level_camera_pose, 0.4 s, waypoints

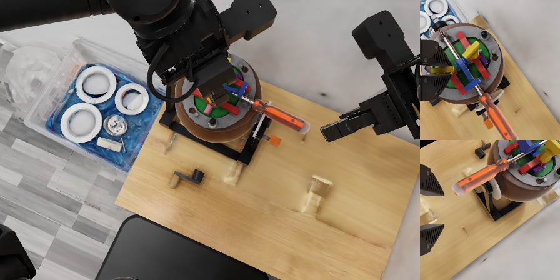R 232 647 175, -25 97 4, 84 19 51, 43. L 7 624 236, 9 99 10, 50 4 -87, 12. Camera 884, 0 97 23, 100 0 0
R558662294475597504584519551043 L502656309509599510550504413012

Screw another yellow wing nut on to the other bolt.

R558662294475597504584519551044 L502656309509599510542506410010
